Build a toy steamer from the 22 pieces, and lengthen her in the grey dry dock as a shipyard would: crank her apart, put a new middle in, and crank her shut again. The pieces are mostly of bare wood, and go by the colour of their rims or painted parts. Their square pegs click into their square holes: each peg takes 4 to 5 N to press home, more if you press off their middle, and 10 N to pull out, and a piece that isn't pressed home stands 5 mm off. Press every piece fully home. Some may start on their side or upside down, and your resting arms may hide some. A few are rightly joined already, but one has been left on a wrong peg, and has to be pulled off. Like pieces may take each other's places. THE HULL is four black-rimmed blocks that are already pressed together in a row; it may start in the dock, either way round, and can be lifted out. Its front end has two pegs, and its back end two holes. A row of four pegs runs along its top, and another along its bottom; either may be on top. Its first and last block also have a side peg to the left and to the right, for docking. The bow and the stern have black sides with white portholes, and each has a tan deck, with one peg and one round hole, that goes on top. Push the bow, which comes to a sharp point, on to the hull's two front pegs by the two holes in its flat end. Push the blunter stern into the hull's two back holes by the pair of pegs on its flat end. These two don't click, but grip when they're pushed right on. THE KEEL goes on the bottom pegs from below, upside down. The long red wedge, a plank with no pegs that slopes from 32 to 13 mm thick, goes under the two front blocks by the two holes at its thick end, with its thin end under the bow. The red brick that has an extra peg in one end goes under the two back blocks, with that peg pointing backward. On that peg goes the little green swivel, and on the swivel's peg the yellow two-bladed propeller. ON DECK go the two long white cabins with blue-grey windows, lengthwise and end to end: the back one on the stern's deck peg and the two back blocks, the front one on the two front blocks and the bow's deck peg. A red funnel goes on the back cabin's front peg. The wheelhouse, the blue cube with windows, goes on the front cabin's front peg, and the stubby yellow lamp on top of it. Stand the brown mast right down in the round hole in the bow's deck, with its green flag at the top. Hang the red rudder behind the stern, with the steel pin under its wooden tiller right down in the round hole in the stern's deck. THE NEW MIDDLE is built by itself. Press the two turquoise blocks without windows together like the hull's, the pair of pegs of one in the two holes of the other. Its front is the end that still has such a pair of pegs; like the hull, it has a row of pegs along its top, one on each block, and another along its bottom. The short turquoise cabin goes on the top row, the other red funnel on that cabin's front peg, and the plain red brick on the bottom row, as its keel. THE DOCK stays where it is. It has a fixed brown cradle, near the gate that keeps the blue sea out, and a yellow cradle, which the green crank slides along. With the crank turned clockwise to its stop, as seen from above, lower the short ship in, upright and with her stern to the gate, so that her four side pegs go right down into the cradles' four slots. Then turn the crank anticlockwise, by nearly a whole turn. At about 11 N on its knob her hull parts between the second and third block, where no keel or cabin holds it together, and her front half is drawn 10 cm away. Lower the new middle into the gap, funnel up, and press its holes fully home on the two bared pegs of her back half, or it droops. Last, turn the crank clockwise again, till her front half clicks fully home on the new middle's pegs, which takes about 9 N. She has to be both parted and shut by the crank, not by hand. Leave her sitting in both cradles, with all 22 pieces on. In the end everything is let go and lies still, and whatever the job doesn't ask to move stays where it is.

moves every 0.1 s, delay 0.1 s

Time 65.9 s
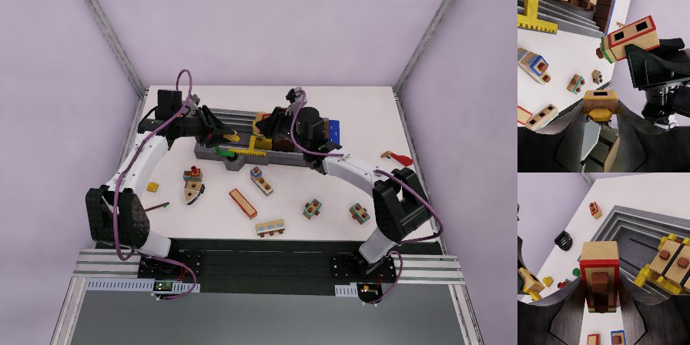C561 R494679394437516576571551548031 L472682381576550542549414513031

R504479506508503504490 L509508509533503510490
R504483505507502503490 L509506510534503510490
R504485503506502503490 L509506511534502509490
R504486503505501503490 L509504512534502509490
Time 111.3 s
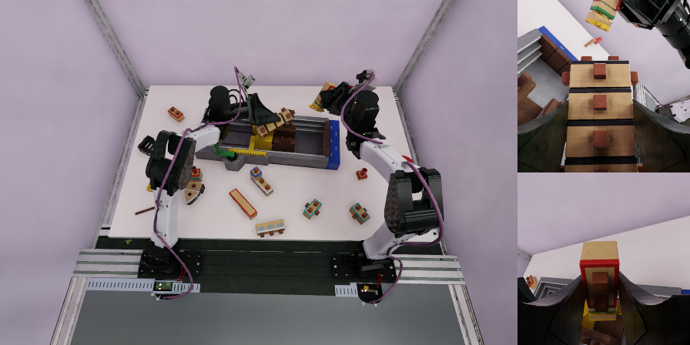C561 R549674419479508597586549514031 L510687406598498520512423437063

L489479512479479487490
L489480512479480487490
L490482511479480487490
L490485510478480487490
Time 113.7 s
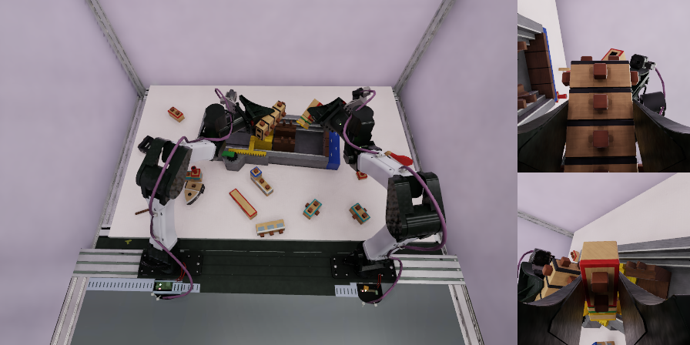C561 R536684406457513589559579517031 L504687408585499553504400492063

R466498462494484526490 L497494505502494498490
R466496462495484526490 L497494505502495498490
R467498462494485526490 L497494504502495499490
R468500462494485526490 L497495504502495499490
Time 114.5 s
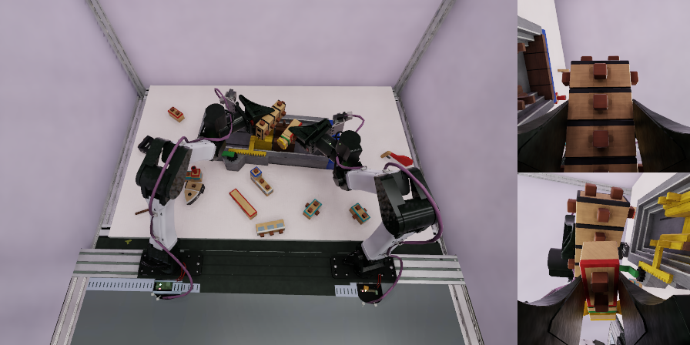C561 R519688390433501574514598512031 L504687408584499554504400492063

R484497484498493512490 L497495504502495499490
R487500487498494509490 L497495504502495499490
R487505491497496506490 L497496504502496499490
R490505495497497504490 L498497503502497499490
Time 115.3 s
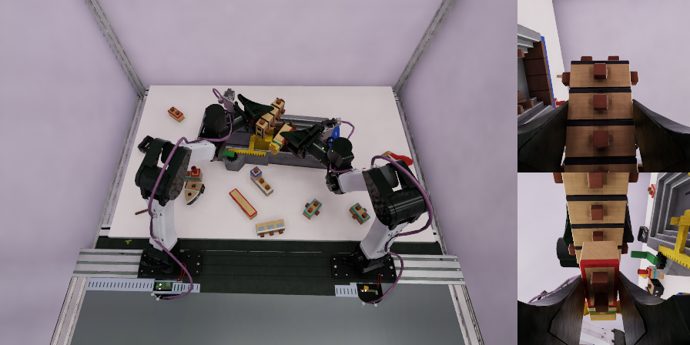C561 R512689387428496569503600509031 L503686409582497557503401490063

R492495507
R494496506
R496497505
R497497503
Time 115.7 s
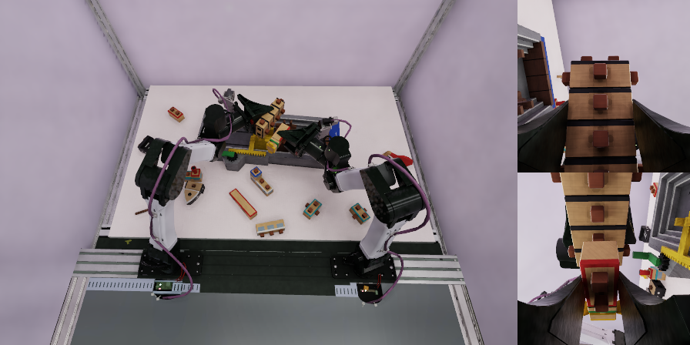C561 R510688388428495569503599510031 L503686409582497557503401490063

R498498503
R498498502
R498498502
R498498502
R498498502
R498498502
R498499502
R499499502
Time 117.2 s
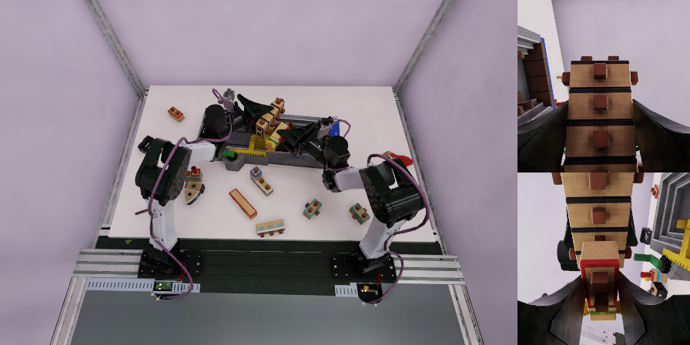C561 R510688389428494570502599510031 L503686409582497558503401490063

L503500499
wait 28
L501501500
L502501501
L502501501
L502501501
hold
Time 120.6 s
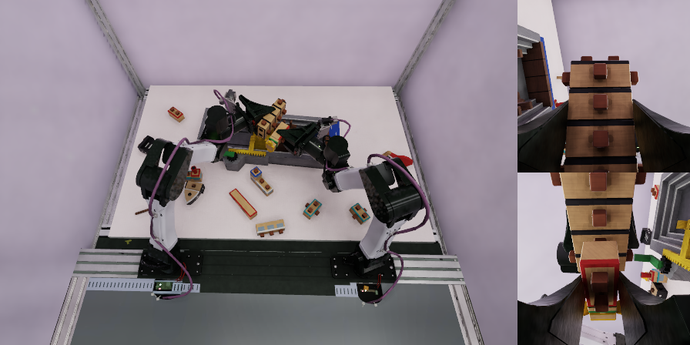C561 R510688389428494570502599510031 L504686408582497558503401490063

L500501502
hold
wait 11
L500502500
L500502500
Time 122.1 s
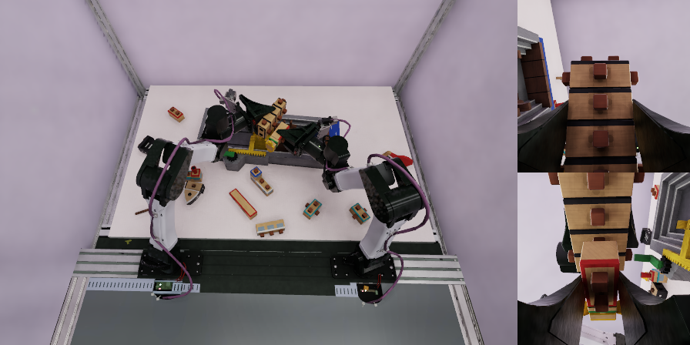C561 R510688389428494570502599510031 L505686408582496558503401490063

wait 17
L500501500
L500502500
hold
hold
hold
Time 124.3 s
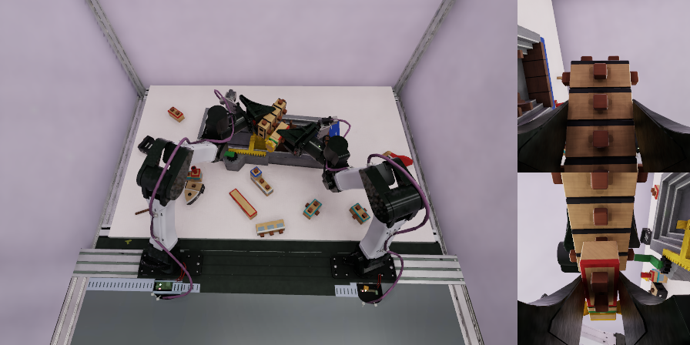C561 R510688389428494570502599510031 L505686409582497558503401490063

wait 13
L505501496500501500490
L509501493500502500490
L511501492
L510501492
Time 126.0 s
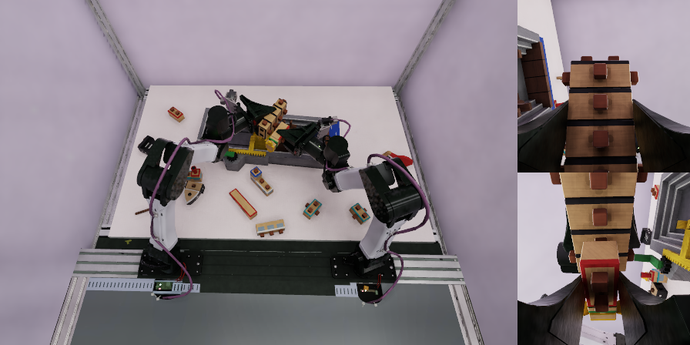C561 R510688389428494570502599510031 L506686408582496557503401489063

L508501493500502500490
L505501495
L504501495
L503501496
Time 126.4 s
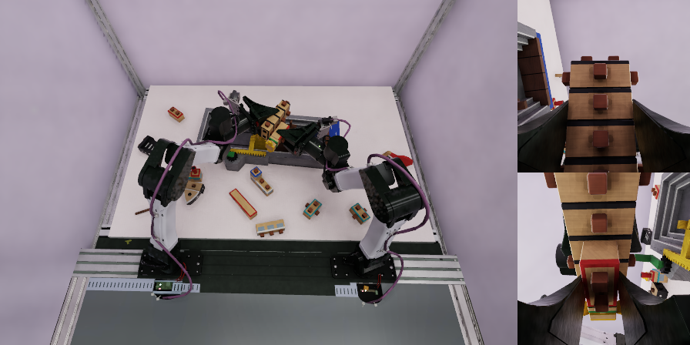C561 R510687389428494570502599510031 L508686407583496556503401489063

L504501496
L504501495499502500490
L504501495
L504501495
L503501496
L503501495
L503501496
L503501495
L503501496
L503501496
L503501496
L503501495
L503501496
L503501496
L503501496
L503501496
L503501496
R501498505501503500490 L514504480499509500490
R503495511501506501490 L524507464499516500490
R505493515501508502490 L533509449498522501490
R507491519502510502490 L541512434497529502490
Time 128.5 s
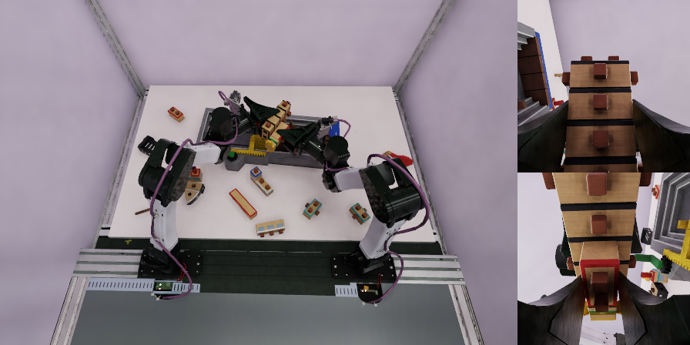C561 R510687388428494569502599510031 L508686406583495556502401488063

R508490521502511502490 L543513430497532503490
R509489523502512502490 L544513426497534503490
R509488523502512502490 L542512428497533503490
R509489523502512502490 L542512428497533503490
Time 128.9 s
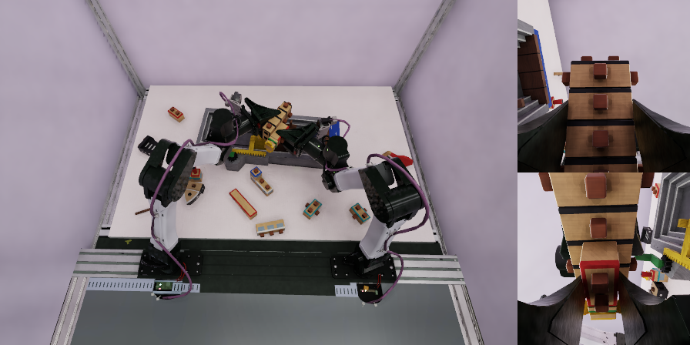C561 R509688388428494569502599510031 L509686405583495556502401489063

R509489523502512502490 L542512428497533503490
R509488523502512502490 L542512428497533503490
R507492516501509502490 L528508453498522502490
R504495509501505501490 L514505477499511501490
R503498504500502500490 L504502493499503500490
R501500499500499500490 L494499508500495499490
R502500500 L496499505500497499490
R501499501500500500490 L499500501
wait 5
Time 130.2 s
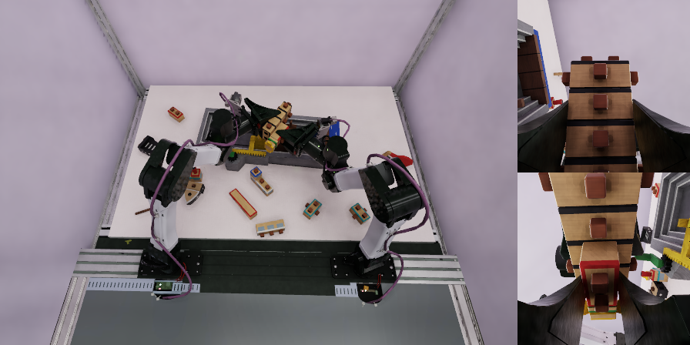C561 R509688388428494569502599510031 L509686405583495556502401489063

hold
hold
hold
hold
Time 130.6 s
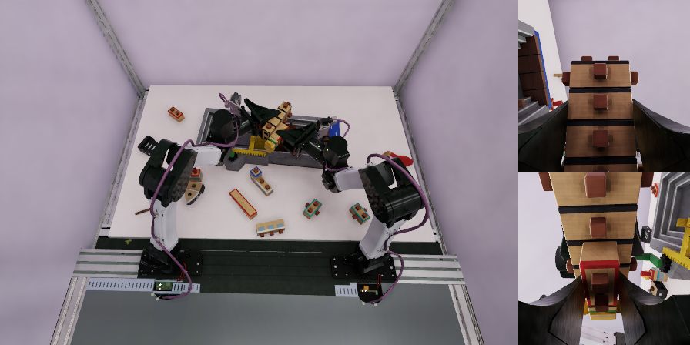C561 R509688388428495569502600510031 L509687405582495557502401489063

hold
R500499500
R500500500
R500500500500500500514
R500500500500500500506
R501500499500500500523
R503502497500500500514
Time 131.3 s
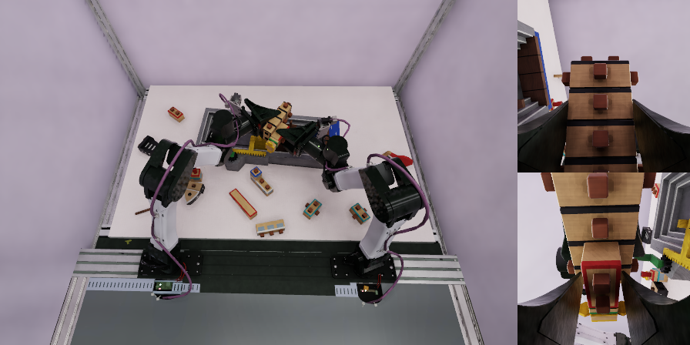C561 R509687389428494569502599510041 L509687405582495557502401489063

R509504490499500500512 L498499501
R514505485 L498498501
R515505484 L498499501
R515505480
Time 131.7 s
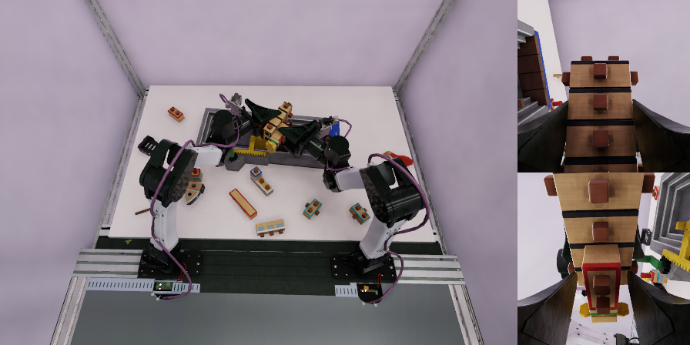C561 R512688388429495570502600509054 L509687405582495557502401489063

R512502480
R511503479
R511503480
R510504482
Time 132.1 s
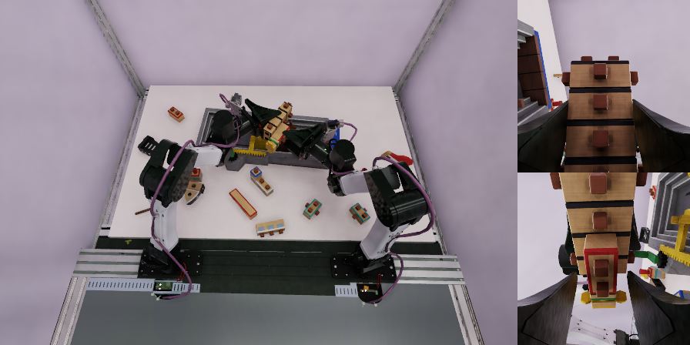C561 R515688385429494570502600510054 L509687405582495557502401489063

R508504483
R508504484
R508504483
R508504484
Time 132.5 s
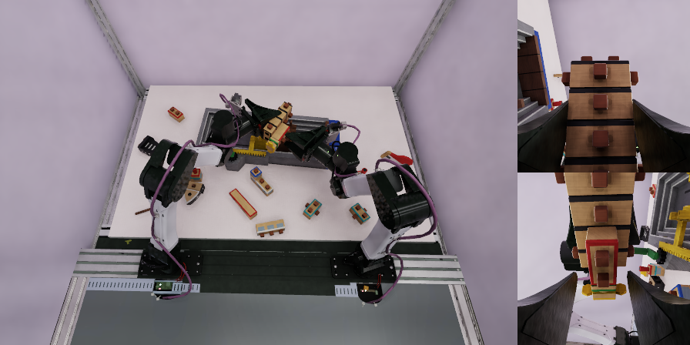C561 R517688384429494570502599510054 L509687405582495557502401489063

R506504486
R503504487
R502505488
R502506488
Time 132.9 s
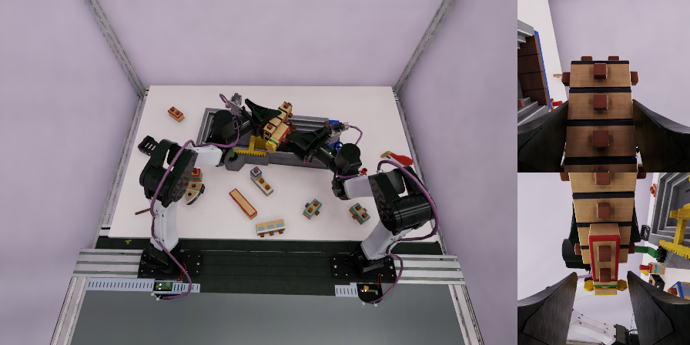C561 R518688383429494570502599511054 L509687405582495557502401489063

R502505489
R502505489
R502505489
R502505489
R502505489
R502504491
R501501494
R501500498
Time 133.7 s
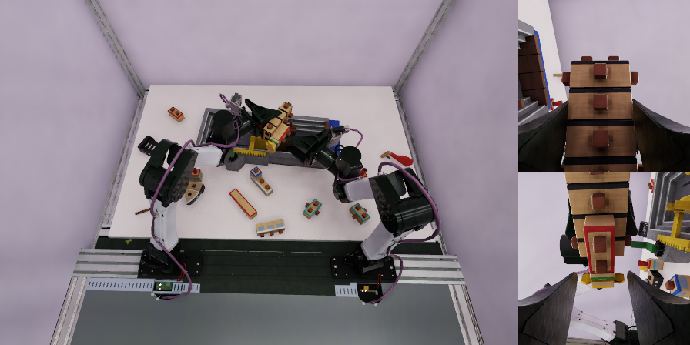C561 R518689380428495570502600509054 L509687405582495557502401489063

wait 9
L487499509500497500490
L475499518500494500490
L475499519500494500490
L469499522500492500490
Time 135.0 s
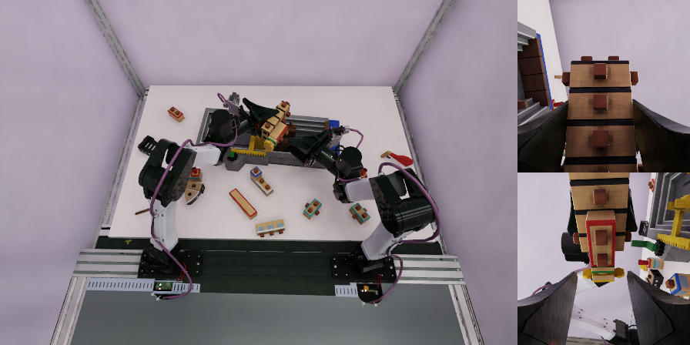C561 R518689380428494569502600510054 L504687409580495560502401489063

L468499521500492500490
L466499522500492500490
L473499517500494500490
R497502497500498496508 L471499517500493500490
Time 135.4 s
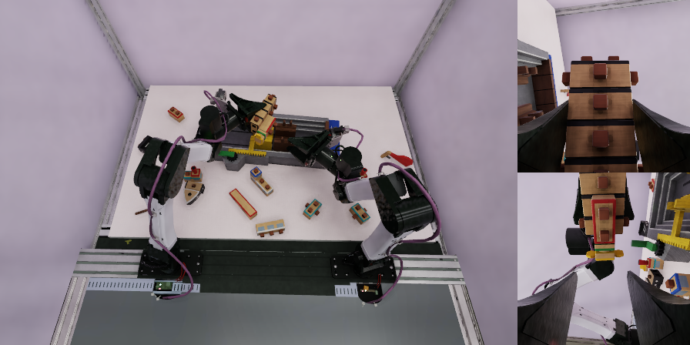C561 R518689380428494569502600510054 L493686416574495567503401489063

R494505494500496493508 L470500517500493500490
R492508492500495490506 L465499519500492500490
R493509494500496490500 L471500516500493500490
R490513493499495487500 L468500516500492500490
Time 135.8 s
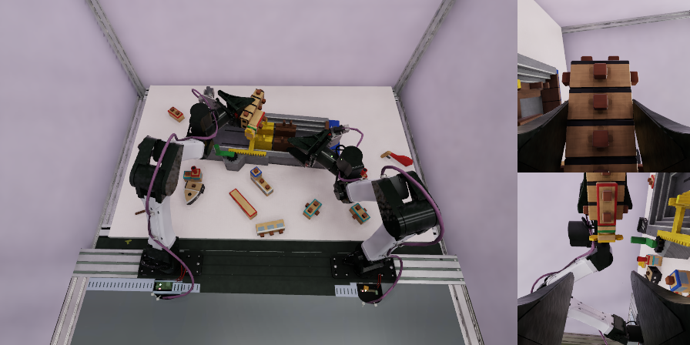C561 R518688378426497567505599511061 L483686421569495572504401489063

R488516491498493485500 L468500515500493500490
R485517489499492482500 L463500517500491500490
R486512492499493485500 L469500514500493500490
R484511492500492484500 L467500514500492500490
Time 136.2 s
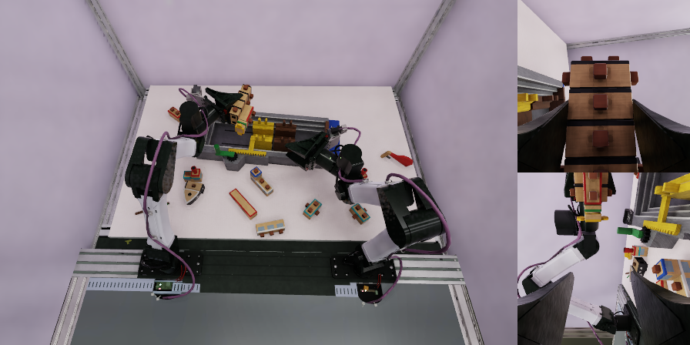C561 R515692375423507564517598510061 L472686426563495578505401490063

R484511492500491483500 L467501513499492500490
R483512490500490482500 L464501514499492500490
R480514486501488478500 L457501515499490500490
R479517483500487475500 L454501515499490500490
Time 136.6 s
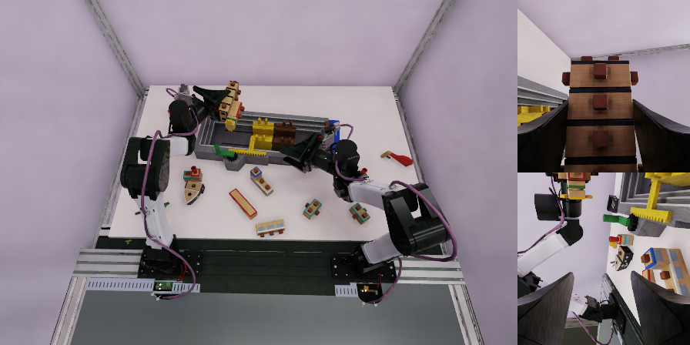C561 R512695372420518558530595512061 L461686430556495583505401490063

R478520480500486472500 L465501511499492500490
R480522479500486471500 L476501508499494500490
R482525479499487470500 L490502504
R484527479499487469500 L498502502
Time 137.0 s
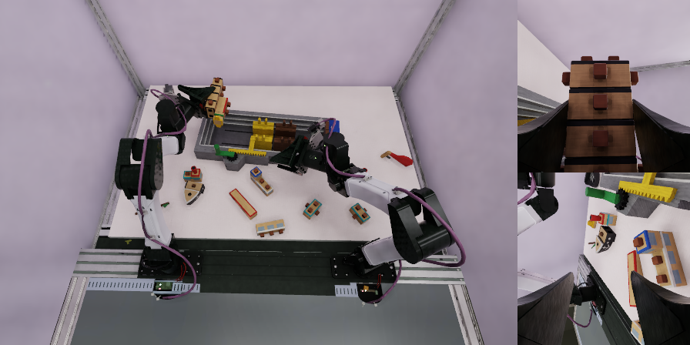C561 R504698366419535546548586518061 L451686432550495586506401490063

R486527479499487468500 L499502502
R487528478499487468500 L499502502
R488532478498488467500 L499502502
R489535478497488467500 L499502502
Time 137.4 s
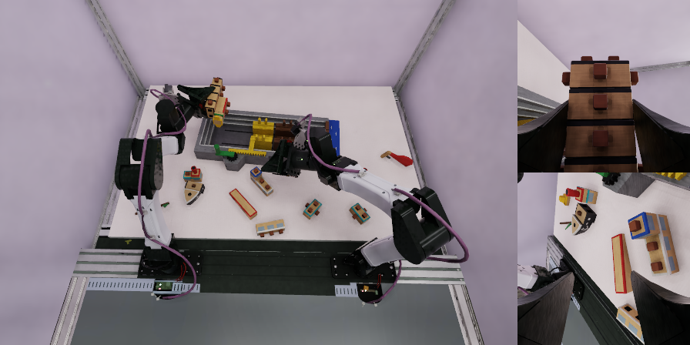C561 R497701360424554537564572528061 L451686432550495586506401490063

R491534477497488466500 L499502502
R492531478498488467500 L499502502
R493529478499487467500 L499502502
R494528478499487467500 L499501502
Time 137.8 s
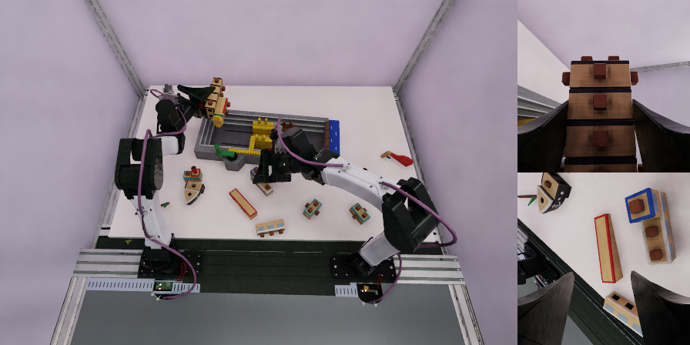C561 R490708354437572528577553536061 L451686432550495586506401491063

R495528478499487466500 L499500502
R497527477499487466500
R498526476499487466500
R501525477499488467500
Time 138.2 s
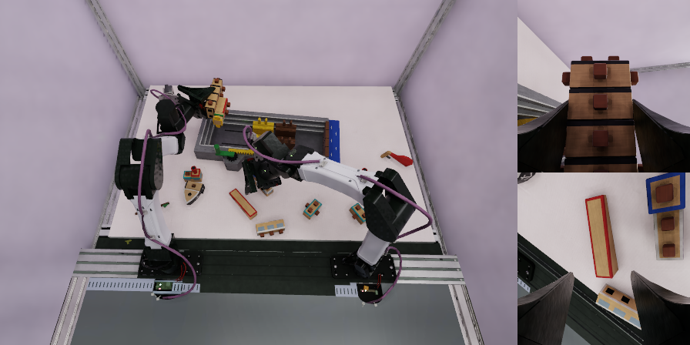C561 R483714348454586520582533547061 L451687432550496587506401492063

R506520483499491473500
R508517484499492475500
R510514486500493477500
R506512487500493479500
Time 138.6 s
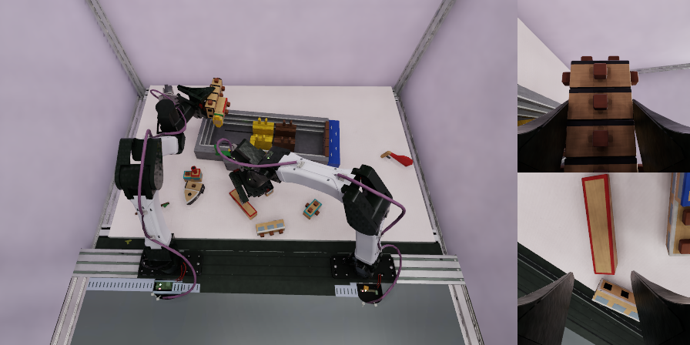C561 R481718344469594517583518553061 L451686433549496587506401492063

R506511488500493482500
R508510488499494483500
R508509490499494484500
R507508491500494484500
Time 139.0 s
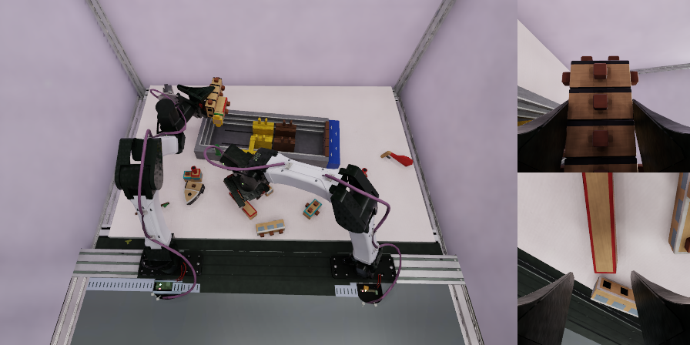C561 R479721341478596516582509557061 L451686433549496587506401491063

R506508490500494484500
R507508490499494485500
R508507491499495485500
R510505493499496487500
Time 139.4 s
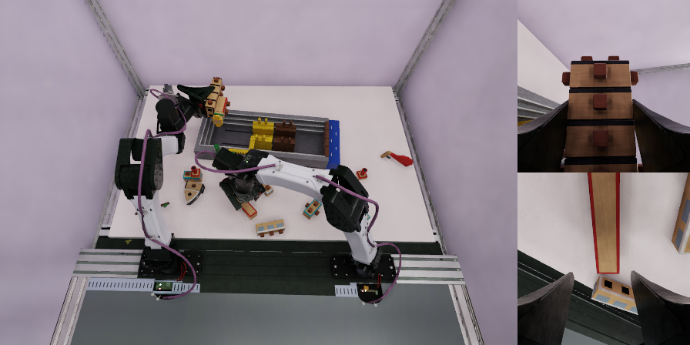C561 R478722339484598515580504560061 L451686433549496587506401491063

R511504494500497489500
R511504494500497490500
R510503495500497491500
R509503495500497492500
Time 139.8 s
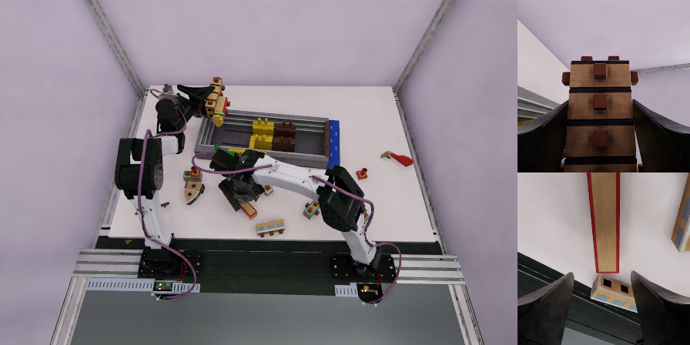C561 R478722339487598515579501561061 L451686433549496587506401491063

R508503495500497492500
R508503496500497492500
R508503496500497493500
R508503496499497493500
R508503496499497493500
R508503496499498493500
R508503496499498493500
R508503496499498493500
R508503496499498493500
R508503496499498493500
R507503496500498493500
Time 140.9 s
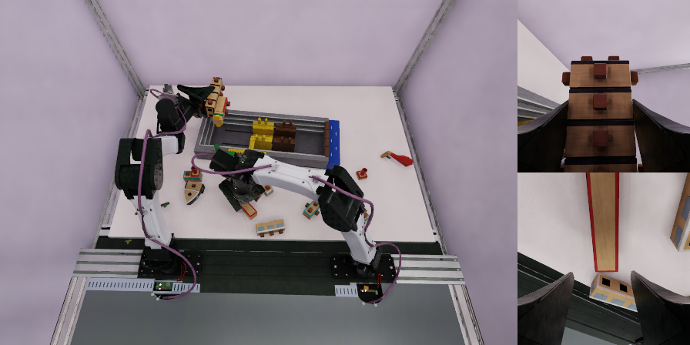C561 R479722339488598515579500561061 L451686433549496587506401491063

R507503496500498494500
R505501496500498496500
R504500498
R503500499
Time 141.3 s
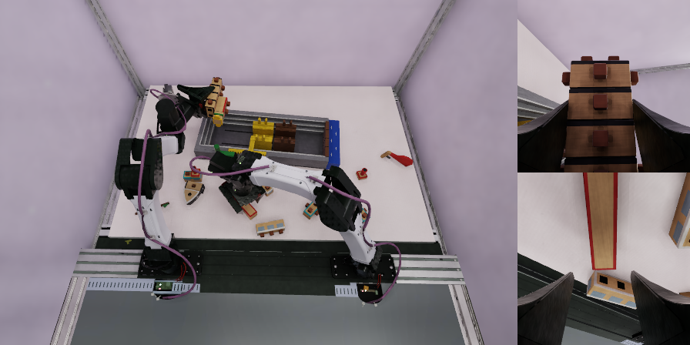C561 R480723338492599514578498563061 L451686433549496587506401491063

R502500500
R502500500
R501508501
R500517502
R499523503
R499527504
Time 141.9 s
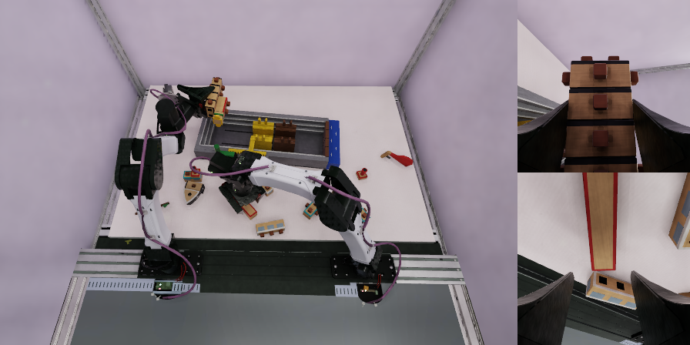C561 R479725338492599514578497563061 L451686433549496587506401491063

R501528503
R502523502
R501520502
R501517502
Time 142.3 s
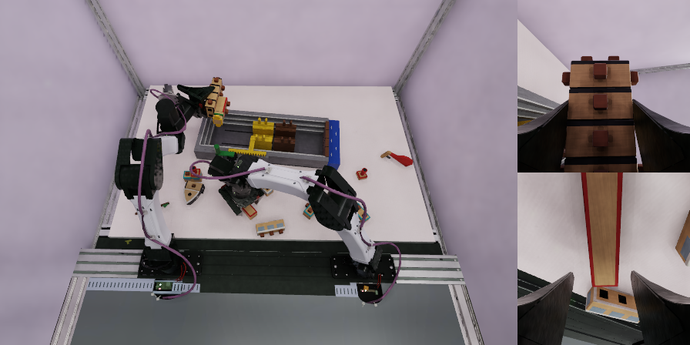C561 R478730339492599514577497563061 L451686433549496587506401491063

R502518502
R503519501
R504519501
R504518501
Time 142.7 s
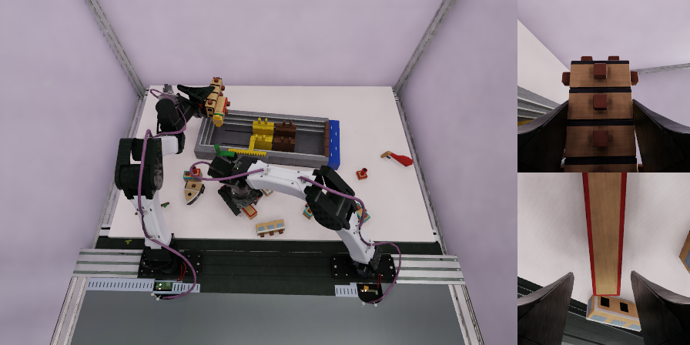C561 R477733339491599514577497563061 L451686433549496587506401491063

R504515500
R505512500
R505510500
R506510499
